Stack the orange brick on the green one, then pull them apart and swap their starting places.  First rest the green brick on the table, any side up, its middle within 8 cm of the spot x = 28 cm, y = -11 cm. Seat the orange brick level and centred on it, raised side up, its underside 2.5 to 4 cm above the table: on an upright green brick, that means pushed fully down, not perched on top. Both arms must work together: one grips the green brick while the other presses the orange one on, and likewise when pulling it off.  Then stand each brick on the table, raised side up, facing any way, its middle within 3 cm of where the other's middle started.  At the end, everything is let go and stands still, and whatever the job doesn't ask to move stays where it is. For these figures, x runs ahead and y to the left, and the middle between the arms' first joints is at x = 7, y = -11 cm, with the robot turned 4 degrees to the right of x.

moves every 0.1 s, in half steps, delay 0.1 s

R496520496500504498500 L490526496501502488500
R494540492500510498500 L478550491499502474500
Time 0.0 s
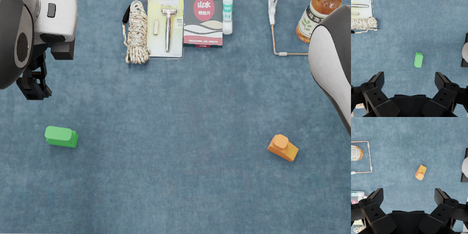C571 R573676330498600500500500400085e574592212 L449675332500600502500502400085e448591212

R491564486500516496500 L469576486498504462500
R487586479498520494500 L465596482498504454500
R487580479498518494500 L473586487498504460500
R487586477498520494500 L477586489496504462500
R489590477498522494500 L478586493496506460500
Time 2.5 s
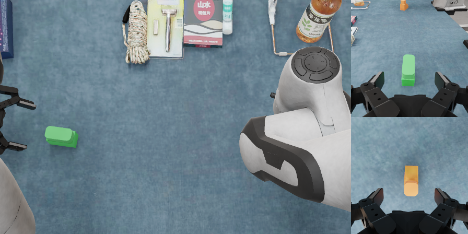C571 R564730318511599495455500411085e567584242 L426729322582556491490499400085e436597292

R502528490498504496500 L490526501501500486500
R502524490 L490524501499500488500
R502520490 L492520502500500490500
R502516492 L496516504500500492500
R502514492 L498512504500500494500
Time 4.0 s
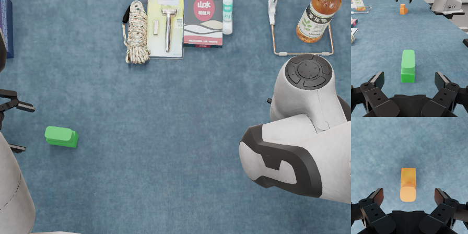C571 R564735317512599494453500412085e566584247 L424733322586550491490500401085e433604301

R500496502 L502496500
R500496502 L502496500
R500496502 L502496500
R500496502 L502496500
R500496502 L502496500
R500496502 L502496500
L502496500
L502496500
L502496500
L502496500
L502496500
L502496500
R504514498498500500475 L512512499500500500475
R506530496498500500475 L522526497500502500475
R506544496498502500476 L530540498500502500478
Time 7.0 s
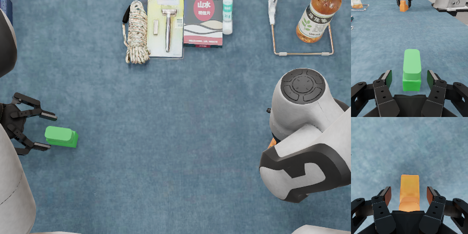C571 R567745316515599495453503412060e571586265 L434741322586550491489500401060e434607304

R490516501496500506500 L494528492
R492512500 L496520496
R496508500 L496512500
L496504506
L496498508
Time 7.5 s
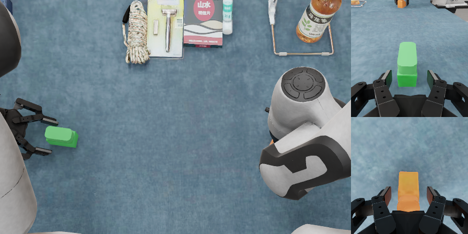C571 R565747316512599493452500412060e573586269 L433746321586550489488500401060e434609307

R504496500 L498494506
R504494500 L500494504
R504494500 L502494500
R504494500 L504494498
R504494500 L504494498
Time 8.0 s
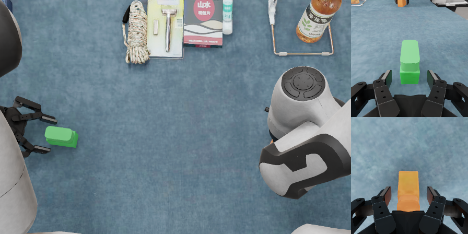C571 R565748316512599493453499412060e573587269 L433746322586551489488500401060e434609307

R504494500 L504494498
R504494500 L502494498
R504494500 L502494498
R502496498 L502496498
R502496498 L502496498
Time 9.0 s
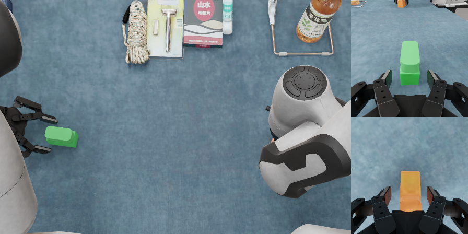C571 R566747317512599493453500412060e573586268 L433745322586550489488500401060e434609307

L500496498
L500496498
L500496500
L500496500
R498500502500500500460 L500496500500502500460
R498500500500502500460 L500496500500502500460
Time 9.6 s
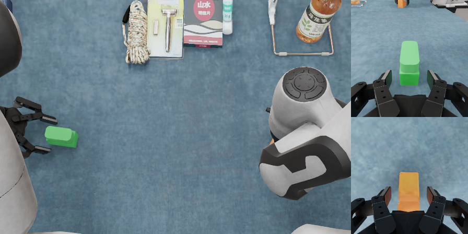C571 R566747316512599493453500412059e573586268 L433745322586550489488500401057e434609307

R500500500500502500460 L500496500500502500460
R500500500500502500460 L500498498500502500460
R500500500500502500470 L500500498500502500471
R500500500500502500471 L500500496500502500471
R500500500500502500471 L500500496500502500471
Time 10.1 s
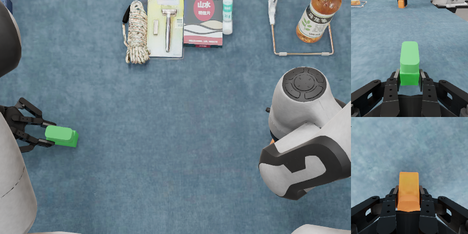C571 R566747316512599493453500412029e572586268 L433745322586550490488500401029e434609307

R500500500500500500471
hold
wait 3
R498480504 L508476500
R496460508500496500490 L516450499500498500490
R483444511502488498490 L544444496500494500490
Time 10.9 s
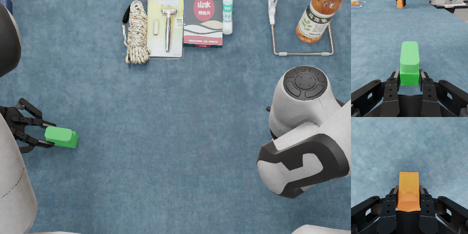C571 R566746316511599492451499413029e572586266 L433744321586550489487500401029e434608305

R475432515504480496490 L570444496500492500490
R469432514504478496490 L586454492500492502490
R457442512504476496490 L595476491500492504490
R447454511502476498490 L600490493502490504490
R439466513500474500490 L602502497502486504490
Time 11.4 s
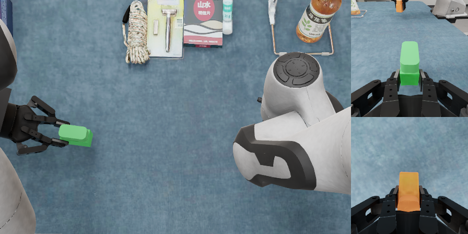C571 R559735319513599495461501408029e566584251 L447735319587549491489500401029e438598295

R453480512498480500490 L574506500500488504490
R447486513498480502490 L572506500500488504490
R441490515498480502490 L574506504500488504490
R429490516498478502490 L586506506502486504490
R443492513496482502490 L568504505500488504490
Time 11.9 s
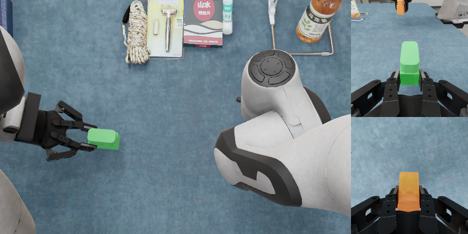C571 R549731320514599498472502404029e565584246 L462735317587548495494500400029e442594290

R437494511496482502490 L572504504500488504490
R433494509496482502490 L576502504500488504490
R423494508496478502490 L586504504502486504490
R438498507494484502490 L568504503500490504490
R434498501494484502490 L570504501500490506490
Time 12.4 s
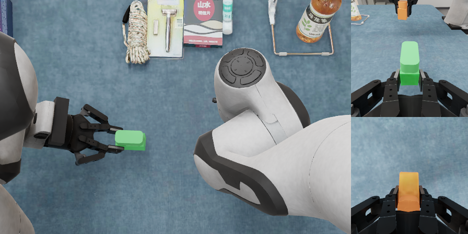C571 R539728321514599501482503402029e564584245 L476735316588548498498500400029e446592286

R430498499494484502490 L574504504500488506490
R420498494494480502490 L586504504500486504490
R434502495494484502490 L566502501500490504490
R426506492492484502490 L566514499500492504490
R420510488492482502490 L566526501502490504490
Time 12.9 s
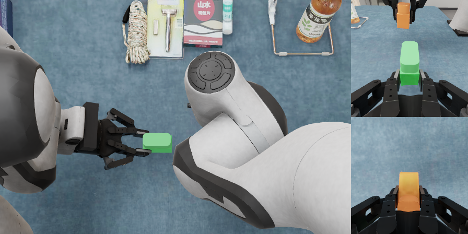C571 R528725319515599503494504400029e563584244 L491735314587548502502499400029e451590283

R417512488492482504490 L568534503502488504490
R417516488492484504490 L552548501502494504490
R424520490492488502490 L532558500502496506490
R434524493492492502490 L512566505502498506490
R440524497494492502490 L506568508
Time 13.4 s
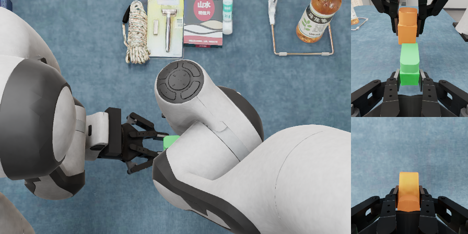C571 R516725316514599503504503400029e562585246 L500738313587549505506500400029e456591285

R452522502494494502490 L505560510
R458522504494496502490 L507550514
R464522506 L507540516
R466522506 L507534516
R466522506 L505530516
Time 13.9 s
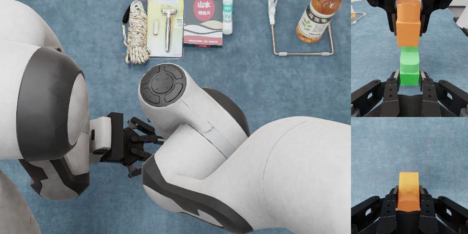C571 R511726314514599502506502400029e561585250 L500742313586550505506499400029e458594289

R464522506 L505530514
R464520506 L504530508
R468520506 L502528500
R474518509 L500524496
R480516509 L498514494
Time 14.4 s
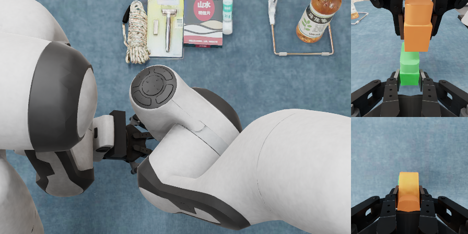C571 R508727314514599502506501400029e560585252 L501745315586550506507501400029e459596292

R482516509 L498506496
R484514509 L496502498
R484514509 L494502498
R484514507 L494502498
R488514505 L494502498
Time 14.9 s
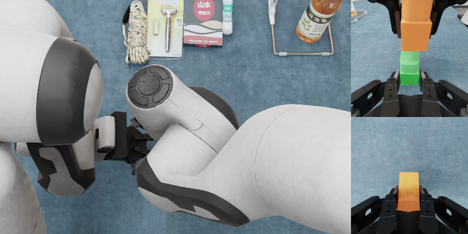C571 R507728314514599502506501400029e560585254 L501745315587549506506501400029e460597294

R494512504 L494502498
R500508504 L494500498
L494500498
R502498500 L494500498
R502494500 L494500498
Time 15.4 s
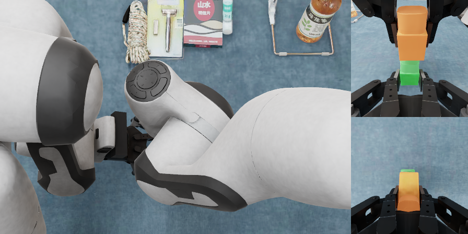C571 R505730315513599500506499400029e559586259 L501745315587549506506501400029e460597294

R502494498 L494500498
R504494500 L494500498
R506494500 L494500498
R506494502 L494500498
R506494500 L494500498
R506494500 L494500498
R506496500 L494500498
R506498498 L494500498
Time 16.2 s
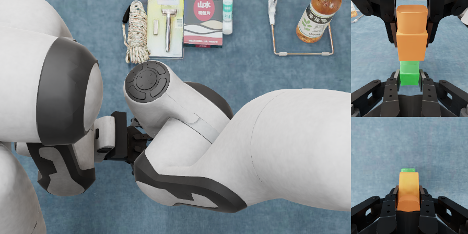C571 R505729315513599501506500400029e559586259 L501745315587550506506501400029e460597294

R506500496 L494500498
R506502496 L494500498
R504502496 L494500498
L494500498
L494500498
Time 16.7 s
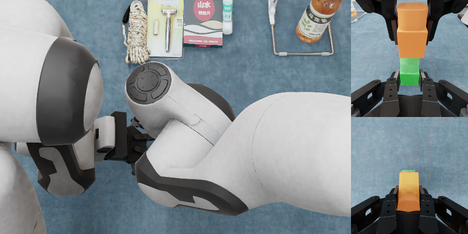C571 R506729315514599501506500400029e559586258 L501745315587550506506501400029e460597294

L494500498
L494500498
R498504502 L494500498
R498510506 L494500498
R498518506 L494500498
R498524504 L494500498
R498532504 L494500498
R496538502 L494500498
R492542500 L494500498
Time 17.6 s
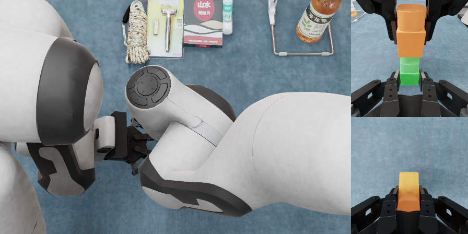C571 R507730316515599503507502400029e559586259 L501745315587550506506501400029e460597294

R490544500 L494500498
R490546500 L494500498
R490544500 L494500498
R488544501 L494500498
R488542501 L494500498
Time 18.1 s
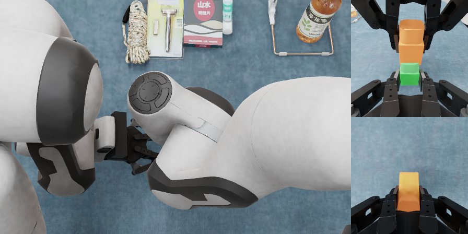C571 R507735316514599504507503400029e559587264 L501745315587550506506501400029e460597294

R492546500494502500490 L494500498
R496548498492502500490 L494500498
R496550498492502500490 L494500498
R496550500492502500490 L494500498
R496550500492502500490 L494500498
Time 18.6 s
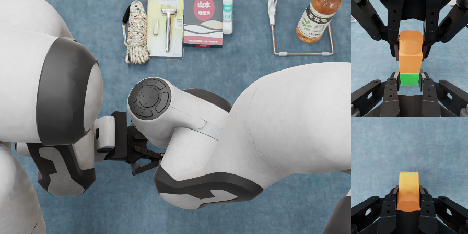C571 R506738316515599506508505400029e559588268 L501745315587550506506501400029e460597294

R500500500500500500490 L494500498
R500500500500500500490 L494500498
L494500498
L494500498
R500500500500500500521 L498500498498498502521
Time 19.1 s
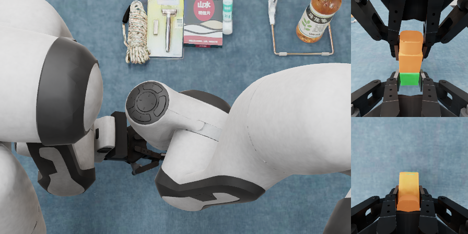C571 R506738316515599507508506401029e558588268 L501745315587550506506501400029e460597294

R500500500500500500521 L500500500498498502521
R504504500497500516521 L498496500498498504521
R508506500497500530515 L502488500498500504512
R518508501494500542500 L506478500498500502500
R528508503496498546500 L510468500498500504500
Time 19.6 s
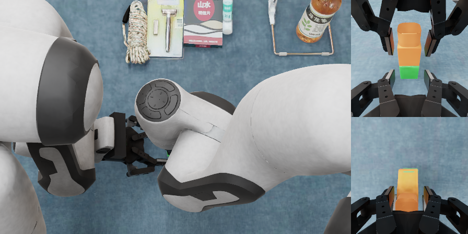C571 R505738316505600505507505400050e559588268 L499747315585553506507500400050e460597293

R530508503498498546500 L510462500498500506500
R526508503500498548500 L508456500498498510500
R520508501497496552500 L510450500500498510500
R518510503497496558500e566518583 L512444501500498510500
R516514503495498566500e612532624 L520440501500498508500
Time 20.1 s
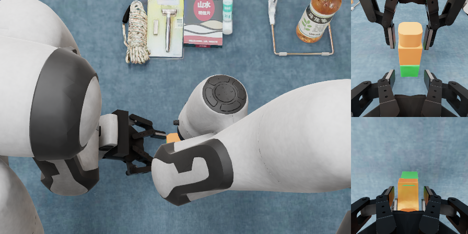C571 R510739316482598502506503400050e560587267 L498747315580560504506500400050e460594289

R510518500492498574500e655548654 L526438501502498506500
R498520500490500582500e682560667 L530440499502498506500
R482516503489500592500e702568666 L532442498502498504500
R468512506489502598500e714578657 L532444498500498504500
R459506512491504602500e715588637 L532446498500498504500
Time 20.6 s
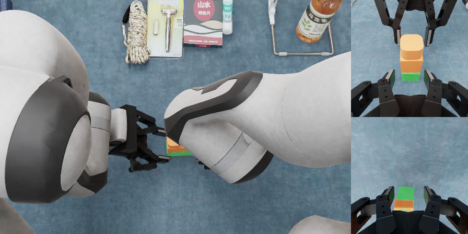C571 R518743314464593498509501400050e569589276 L500743315575566504506500400050e460590280

R453496520494506586500e681578605 L526452499
R457496528496508578500e666584588 L526454499502496502500
R461500528497506568500 L524456497502496502500
R461500522498504550500 L522458497
R465504518496500548500 L524458497502498500500
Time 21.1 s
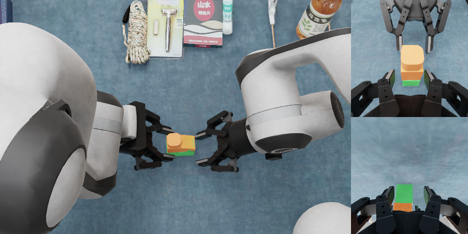C571 R517745314428570495507500400050e594599290 L502741316571571504506500400050e459588275

R467506516496498550500 L524458497
R471504519498500542500 L522460497
R477504521501502530500 L520460497
R479500519501502520500 L518462497
R479496517501500514500 L516464497
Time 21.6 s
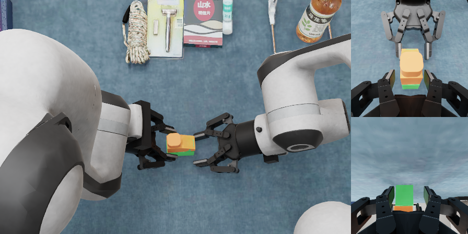C571 R515747314416554493507499400050e606608296 L503740316569572504505500400050e459587272

R481494517501500512500 L516464497
R483496517501500510500 L516464497
R487498515502502508500 L514466499
R492500510500502506500 L512470503
R494502504 L508476504
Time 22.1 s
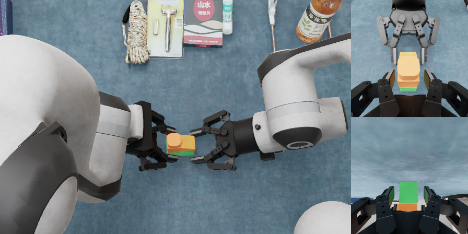C571 R513746316414551493507500400050e608610297 L505737315570571504507499400050e458586270

L506484506
L504494504
hold
R504500500 L500508500
L500508500
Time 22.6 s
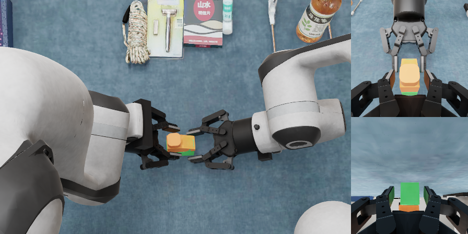C571 R512746317413549494507499400050e610612298 L505735315571570506507501400050e457585266

L500508500
L500508500
L500508500
L500508500
L500508500
L500508500
L500508502
L500506502
L500504504
L502502504
L502500506
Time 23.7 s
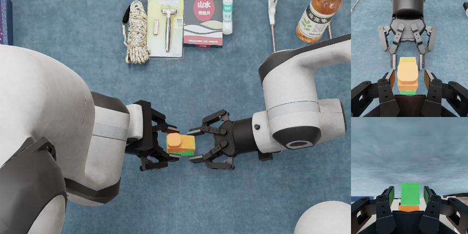C571 R513746317413550494507499400050e610612298 L505736315571571505507500400050e457585267

L502500506
L500500504
R498498496
R498500496
R498500496
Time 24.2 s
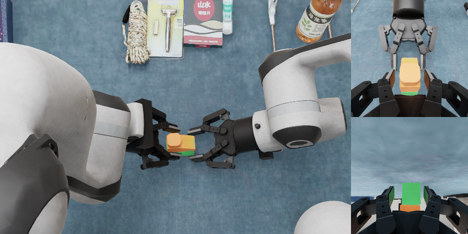C571 R513746317414550494507500400050e609612298 L505736315571570505507500400050e457585268

R500500496
R500500496
hold
hold
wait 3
R500500500500500500460 L498500500500500502460
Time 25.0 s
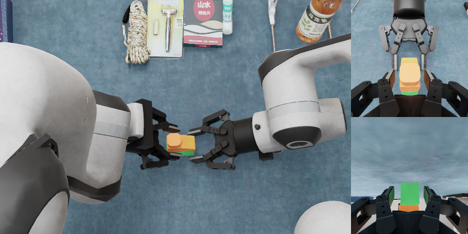C571 R513746317414550494507500400050e609612298 L505736315571570505507500400050e457585268

R498500500500500502460 L498500500500500502460
R498500500500500502460 L498500500500500502460
R498500500500500502465 L498500500500500502469
R498500500500500502471 L498500498500500502471
R498500500500500502471 L498500498500500502471
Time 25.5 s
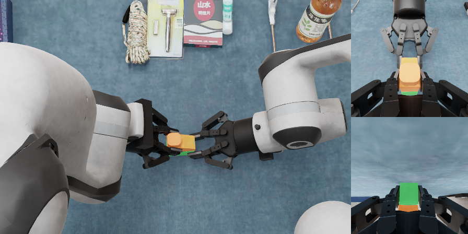C571 R513746316414550494507500400029e609612298 L505736316571570505507501400029e457585268

R498500500500500502471 L498500498500500502471
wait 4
L500492498
L498486498
L498472500
L498458500
L500440500
L504422500
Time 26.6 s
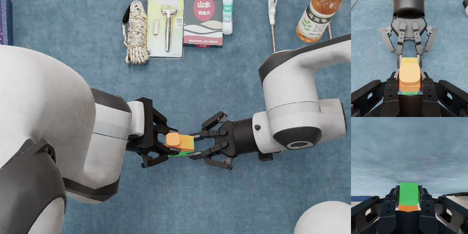C571 R512746316413549493507499400029e609612298 L505735315569572503505500400029e456585266

R512490503 L484414509502496494490
R522478503 L461412516504494492490
R538466502 L435436519504494492490
R554458501 L415462518502492492490
R566454497 L411484512500494490490
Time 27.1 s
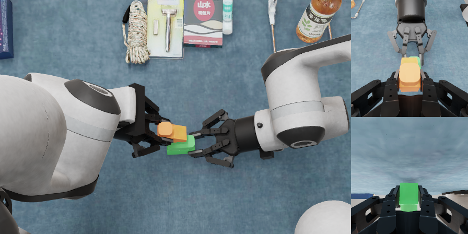C571 R514743317412547493508500400029e609609295 L497725320567574504505501400029e449583255

R580462492500502492490 L412498506499494490490
R593470489500500492490e450422419 L414504504499496490490
R599478487498500492490 L414508504500498490490
R577486488498502492490 L442508501500500492490
R577492492498502492490 L440512501500500492490
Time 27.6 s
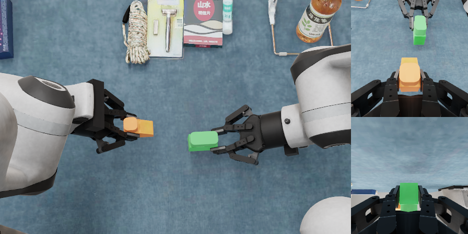C571 R528738317412548494508501400029e606600284 L479726321568573506508501400029e445583254

R579496490498502494490 L434514501498502492490
R590498493 L420516502498502492490
R572498496 L436512507498502492490
R574496500 L429512508500500494490
R578494502 L426512506500502494490
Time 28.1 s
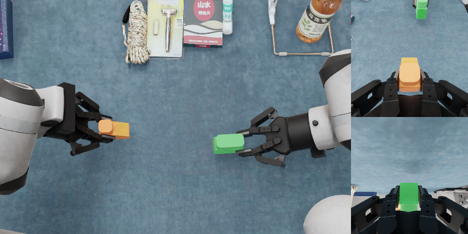C571 R540738316413549493508500400029e605596279 L468728321569573506508501400029e443583257

R588494504 L416512504498502494490
R570494509 L436508505498500492490
R574492512e497492484 L430512504500500492490
R576492508e499494484 L426514502500502492490
R588492506 L414516500498502492490
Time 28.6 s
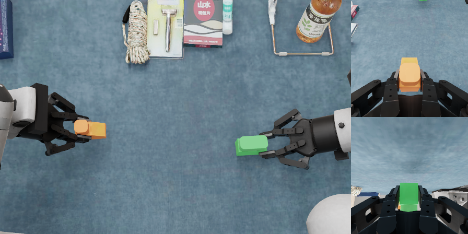C571 R555738315413549493508500400029e607596276 L453731321569573506508501400029e441584263

R568494509 L432512501498502492490
R564504511 L438524501498502494490
R558512509 L446534501500502494490
R556516509 L452540500498504494490
R550518510 L454538500498502492490
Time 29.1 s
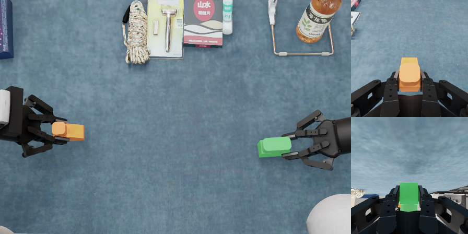C571 R566738314414551492509500400029e609596274 L442734320569573506508501400029e439586270

R533516514 L466530502500500492490
R519520515502504504490 L478528507500500492490
R509524514500504506490 L488524509502498492490
R505528514 L495522512502498492490
R505530514 L499520512504496492490
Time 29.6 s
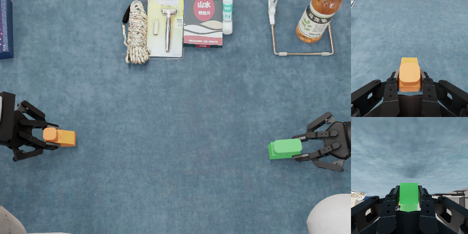C571 R571741314414551492509499400029e612598274 L436740319568573503505499400029e437590281

R507532516 L499520512504496492490
R507532516 L501520514504496492490
R507532516 L499520514504496492490
R507528516 L501516514504496492490
R505524516 L501510514504496492490
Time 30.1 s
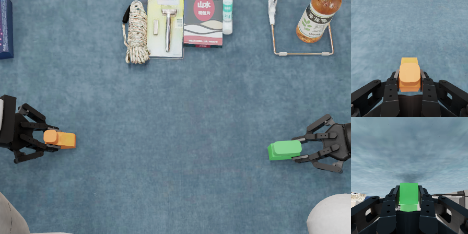C571 R572744314414550492508499400029e616601275 L436744319569573503505498400029e437592285

R505518514 L503504514504496492490
R503516514 L503502516504496492490
R503514514 L503502516504496494490
R503514514 L503502514504496494490
R503512512 L501504510504498494490
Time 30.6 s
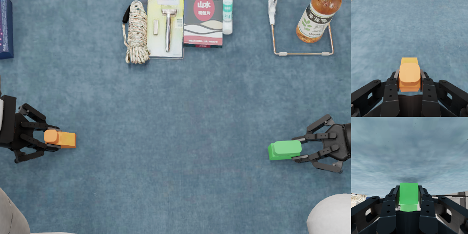C571 R572745315414550493508499400029e618602276 L436744320569572504506499400029e437593286

R500510510 L500502506
R498506506
hold
hold
hold
